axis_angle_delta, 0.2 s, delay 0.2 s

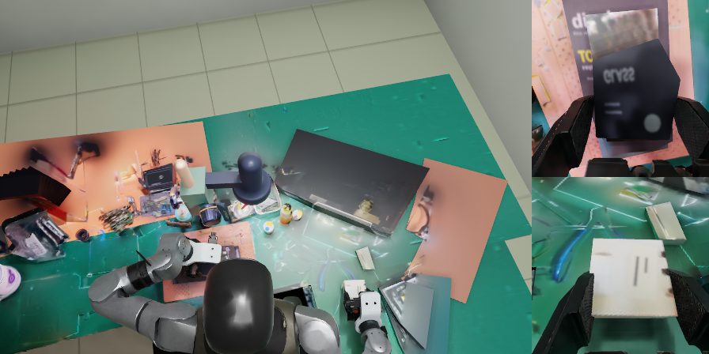R 85 -285 49, 82 3 -57, 3 -100 -1, 52. L 174 131 56, -6 -23 -97, -100 7 5, 63. Camera -19 -32 1066, 40 -2 -91, -3 -100 1

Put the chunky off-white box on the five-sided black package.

right position: 0.2 0.3 0.1; rotation: -0.24 -0.37 0.90 0.9; gripper: 2.8
left position: 0.4 -0.3 0.0; rotation: -0.24 -0.89 -0.40 1.8; gripper: 4.2
